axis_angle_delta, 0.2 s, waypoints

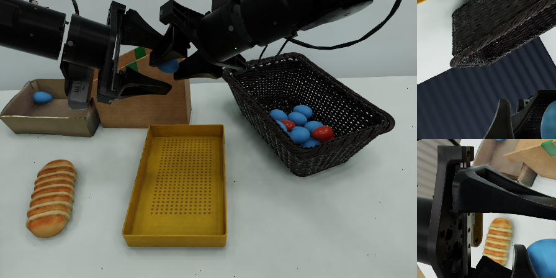R 417 75 214, 28 79 -55, 37 -62 -69, 37. L 421 86 207, 24 -85 -46, 89 0 46, 64. Camera 29 13 416, 75 2 -66, 1 -100 -2

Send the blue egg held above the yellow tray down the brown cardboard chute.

right position: 0.0 0.0 0.1; rotation: 0.29 -0.86 0.42 0.1; gripper: 2.6
left position: -0.1 -0.1 0.2; rotation: -0.71 -0.26 -0.66 0.6; gripper: 6.4
